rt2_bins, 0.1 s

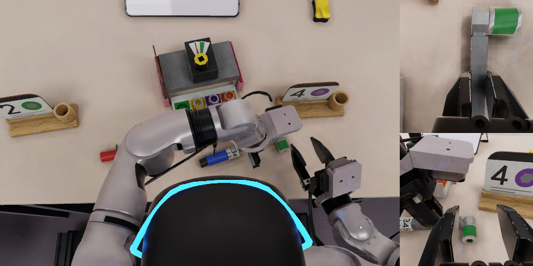R 209 -191 95, 94 28 -21, 29 -96 0, 36. L 239 -121 19, 10 -32 -94, -96 -29 0, 14. Camera 62 15 671, 30 -1 -95, -4 -100 0

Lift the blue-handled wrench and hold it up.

0 128 128 128 128 128 128 149 128 128 136 127 128 128 255
